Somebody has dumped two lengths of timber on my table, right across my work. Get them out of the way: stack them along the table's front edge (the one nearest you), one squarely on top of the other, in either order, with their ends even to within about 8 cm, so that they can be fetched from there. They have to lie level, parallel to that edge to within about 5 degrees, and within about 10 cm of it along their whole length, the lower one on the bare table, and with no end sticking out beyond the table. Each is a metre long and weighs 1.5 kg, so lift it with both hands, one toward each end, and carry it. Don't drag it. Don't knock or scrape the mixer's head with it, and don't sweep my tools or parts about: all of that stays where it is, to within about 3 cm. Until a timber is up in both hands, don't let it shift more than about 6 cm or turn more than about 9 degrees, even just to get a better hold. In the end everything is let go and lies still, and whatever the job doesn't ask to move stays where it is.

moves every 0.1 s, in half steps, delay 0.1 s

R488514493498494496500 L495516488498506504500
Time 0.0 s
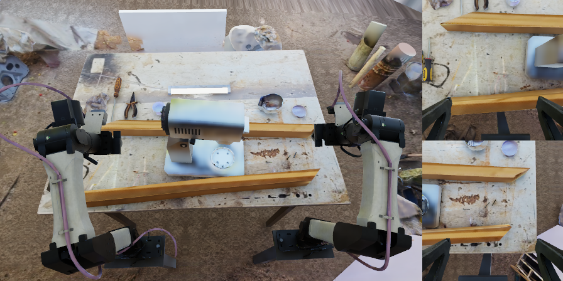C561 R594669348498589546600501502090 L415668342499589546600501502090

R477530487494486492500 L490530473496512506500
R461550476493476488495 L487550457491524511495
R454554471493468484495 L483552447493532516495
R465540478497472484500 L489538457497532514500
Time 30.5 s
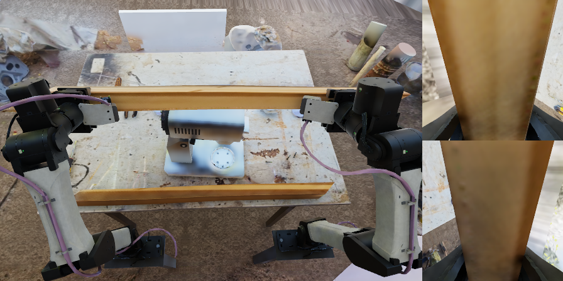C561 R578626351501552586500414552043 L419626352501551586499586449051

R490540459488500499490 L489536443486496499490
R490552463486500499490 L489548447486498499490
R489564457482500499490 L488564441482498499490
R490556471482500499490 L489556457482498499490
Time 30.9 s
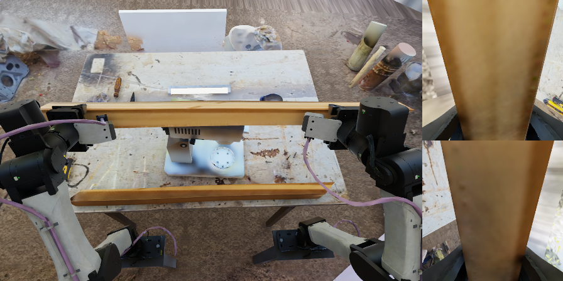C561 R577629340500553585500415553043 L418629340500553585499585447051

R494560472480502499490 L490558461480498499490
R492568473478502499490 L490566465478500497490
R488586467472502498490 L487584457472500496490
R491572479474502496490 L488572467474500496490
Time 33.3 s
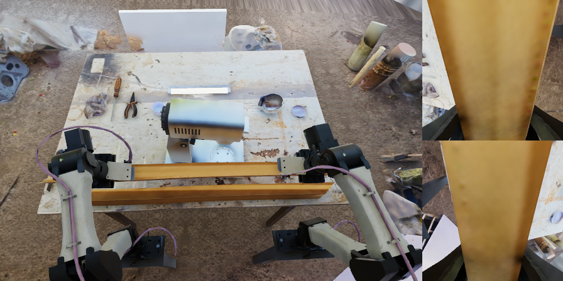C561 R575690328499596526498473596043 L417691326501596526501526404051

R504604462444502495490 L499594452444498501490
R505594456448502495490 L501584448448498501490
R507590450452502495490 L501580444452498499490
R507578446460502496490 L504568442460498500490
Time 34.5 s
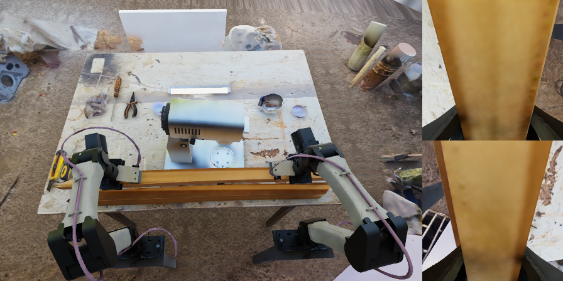C561 R575711331499599515497485599043 L416712329501599515501515401051

R510552432460502494490 L506544430460500500490
R510548432460502494490 L506540430460500500490
R510542430460502494490 L506534430460500500490
R510538430460502494490 L506530428460500500490
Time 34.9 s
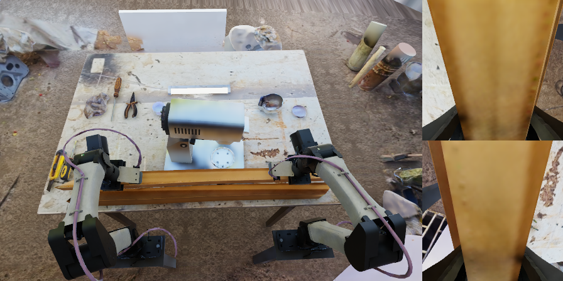C561 R575713332499599515497485599043 L416714329501599515501515401051

R510538430460502494490 L506530428460500500490
R510538428460502494490 L506530428460500500490
R510538428460502494490 L506530426460500500490
R510532430462502494490 L506526428462500500490
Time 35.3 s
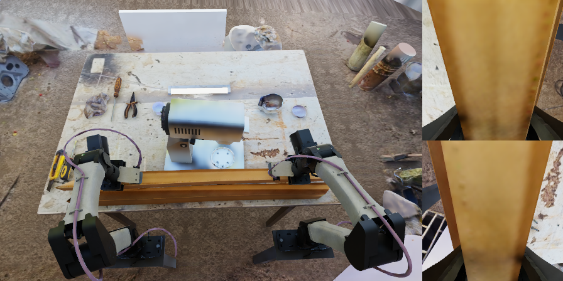C561 R575714331499599514497486599043 L416715328500599513501513401051

R512520441468502494490 L508516436466500498490
R511510449474502494490 L507508444472500498490
R511508449474502494490 L509508448474500496490
R511508449474502494490 L509508448474500496490
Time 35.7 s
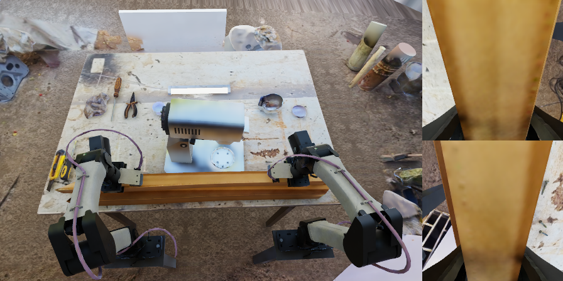C561 R574716330499600510497490599043 L416716327499600510501510400051

R511508451474502494490 L509508448474500496490
R511508451476502495490 L509506448476500497490
R511508451476502495490 L509506450476500497490
R511508451478502495490 L509506450478500497490
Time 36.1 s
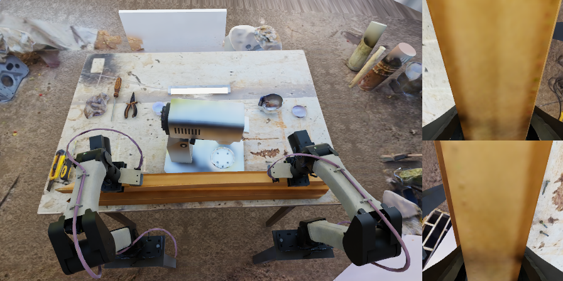C561 R574716329499600508497492600043 L416716326499600508502508400051

R510506461482502495490 L508506460482500495490
R510504473488502495490 L508504474490500495490
R507504484494502496490 L507502484494500496490
R507502488 L507502490
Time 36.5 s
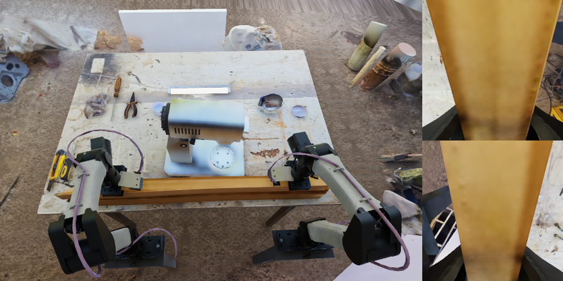C561 R575717325499600500497499600043 L416717322499600500502500400051

R507502490 L507502490
R507502490 L507502490
R507502490 L507502490
R507502490 L507502490
R507502490 L507502490
R505502490 L507502490
R504502492 L506502492
R504502492 L506502492
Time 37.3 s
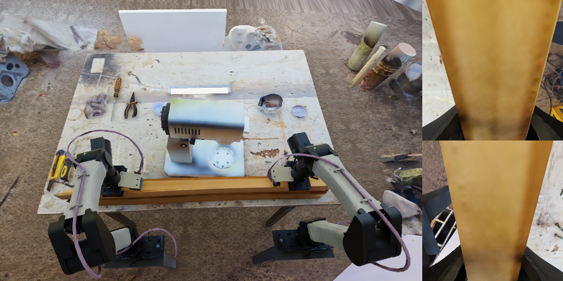C561 R575717324500600501497499600043 L416717322499600500501500400051

R504502494 L506502492
R504502494 L506502494
R504502494 L504502494
R504502494 L504502494
R504502494 L504502494
R504502494 L506502494
R504502494 L504502494
R504502494 L504502494
R504502494 L504502494
R504502494496500498534 L504502494496500498526
R504502494496500498534 L504502494496500498526
R502502496498500500530 L504502494498500498523
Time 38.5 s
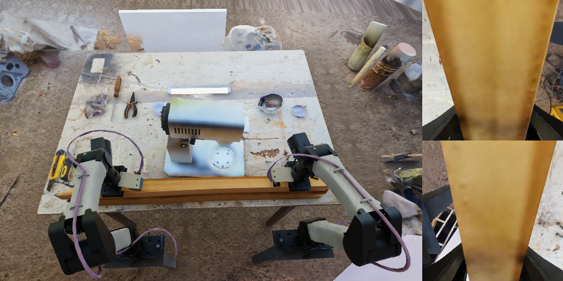C561 R576717322503600497498503600060 L417717320501600498501498400064

R486494525509498509500 L493498518508498504500
R482494525511496511500 L493498518508498504500
R482494525511496509500 L493498518508498504500
R484494525511496509500 L491498517508498504500
R484476529511498509513 L489480519508498504513
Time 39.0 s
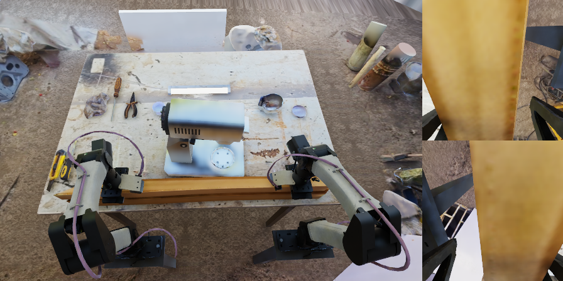C561 R577718320505600494499506600076 L418717318502600496501496400076

R484460531511498509513 L487464523508498504513
R484434533512498507507 L486438527510498505508
R484420533512498507500 L486416535512500505500
R486416525510498507500 L486410533514500505500
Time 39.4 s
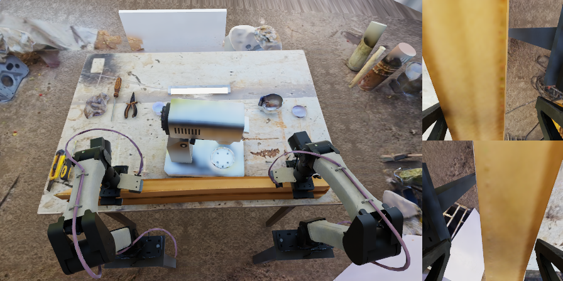C561 R577712322504600495499505600088 L418713317503600493501493400088

R489420517508498506500 L486414527512500505500
R491436511506498506500 L487430523510500505500
R491450511506498504500 L487444523510498507500
R489470513506498504500 L486464525510498507500
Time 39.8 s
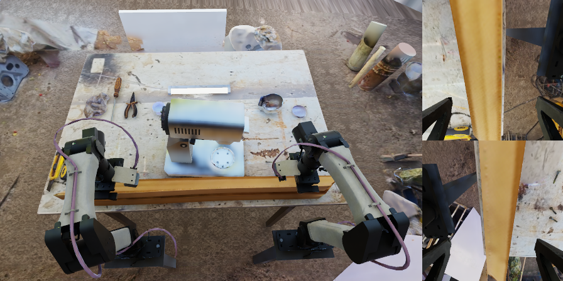C561 R577700322504600496499504600088 L418701318503600494500494400088

R489484517508498506500 L486478527512498507500
R489490521510498507500 L484486531514498507500
R488492525512498507500 L484488535515498509500
R486492529514498507500 L482488539517498509500
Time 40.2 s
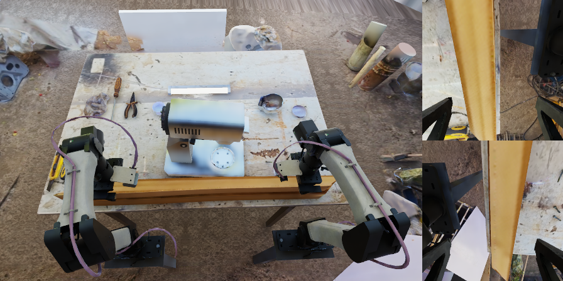C561 R577698321505600493499507600088 L418699317504599491500491400088

R486492531514498507500 L482488539517498509500
R488494529514498507500 L484490537517500509500
R491496523512500505500 L484494531514500507500
R495498516508500502500 L489498521510500507500
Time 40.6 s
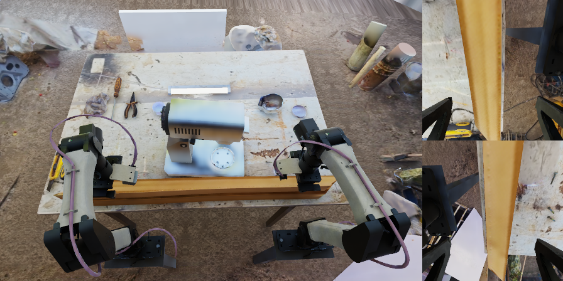C561 R576697323503600496498504600088 L417698319503600495500495400088

R497498510 L491498513506500504500
R500498504 L496500506
hold
hold
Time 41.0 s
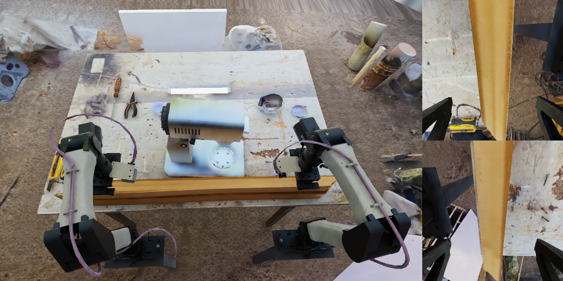C561 R575697325502600499498501600088 L416697322500600498500498400088

hold
hold
hold
hold
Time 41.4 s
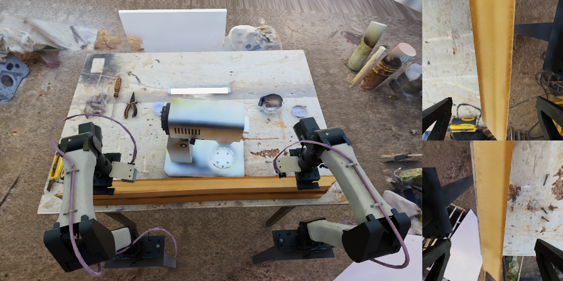C561 R575697325502600499498501600088 L416697322500600499500499400088

hold
hold
hold
hold
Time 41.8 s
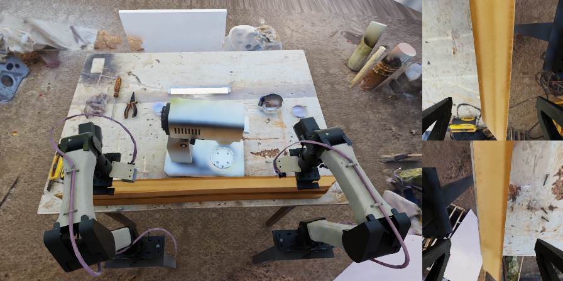C561 R575697325502600499498501600088 L416697322500600499500499400089

hold
hold
hold
hold
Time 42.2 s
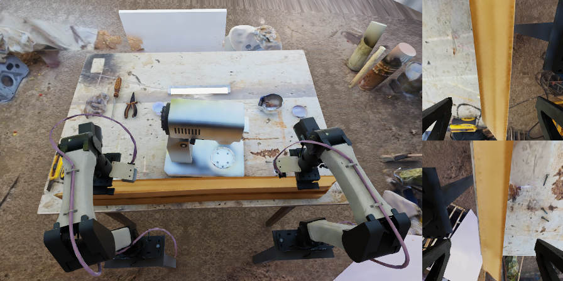C561 R575697325502600499498501600088 L416697322500600499500499400089

done
